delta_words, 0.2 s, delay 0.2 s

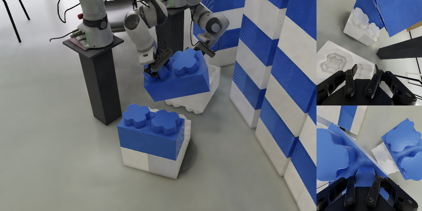R -11 863 1204, 32 91 25, -69 41 -60, 55. L 131 1042 1509, -64 71 -30, -76 -64 11, 63. Camera 1353, -2 67 75, 100 4 0

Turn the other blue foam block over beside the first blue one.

R left 33 down 39 near 9 tipnear 9 cw 11 tipleft 15 close 40 L left 5 down 30 away 11 cw 11 tipright 19 open 1
